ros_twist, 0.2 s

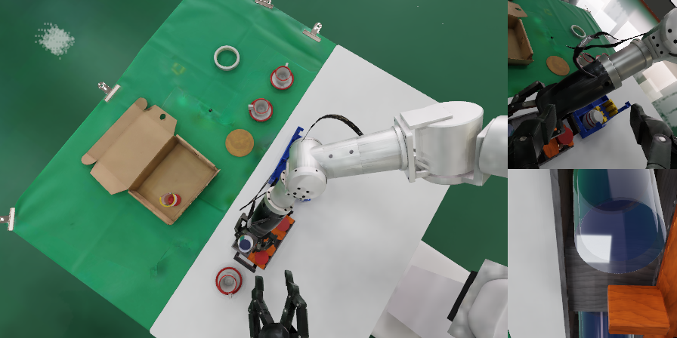R 359 186 74, 0 63 -77, -100 0 0, 55. L 285 181 312, 54 -74 -40, -48 -67 57, 71. Camera 402 84 886, 8 -13 -99, -83 -55 0

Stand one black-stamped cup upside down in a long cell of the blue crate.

right_twist: {linear: {x: 0.000, y: -0.003, z: 0.099}, angular: {x: 0.00, y: 0.00, z: 0.00}}
right_gripper: {position: 0.055}
left_twist: {linear: {x: 0.000, y: 0.000, z: 0.000}, angular: {x: 0.00, y: 0.00, z: 0.00}}
left_gripper: {position: 0.073}
